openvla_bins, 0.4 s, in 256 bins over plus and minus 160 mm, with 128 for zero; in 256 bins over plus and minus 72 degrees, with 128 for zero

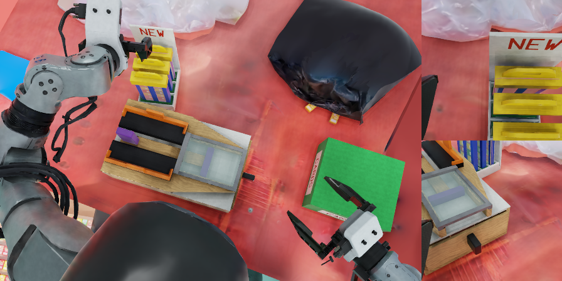R 168 97 580, -63 -65 42, 76 -63 16, 81. L -154 -181 629, 10 -53 84, 99 11 -5, 80. Camera 788, 0 -25 -97

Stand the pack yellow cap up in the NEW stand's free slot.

done
